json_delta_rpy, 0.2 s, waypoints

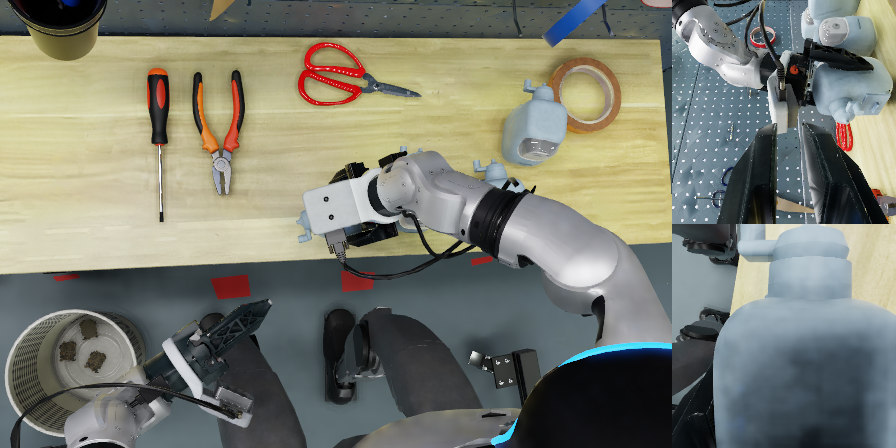R 245 43 45, -9 31 -95, 96 28 0, 60. L 131 147 142, 59 -80 0, 0 0 -100, 14. Camera 148 202 876, 10 -18 -98, 0 -98 18

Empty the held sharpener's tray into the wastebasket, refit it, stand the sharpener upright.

{"right": {"position": {"x": -10.0, "y": -10.0, "z": 60.0}, "rotation": {"roll": 0.5, "pitch": 0.8, "yaw": 6.2}, "grip": 0.24}, "left": {"position": {"x": -0.4, "y": -0.7, "z": -0.4}, "rotation": {"roll": 0.0, "pitch": 0.1, "yaw": 0.0}, "grip": 0.19}}
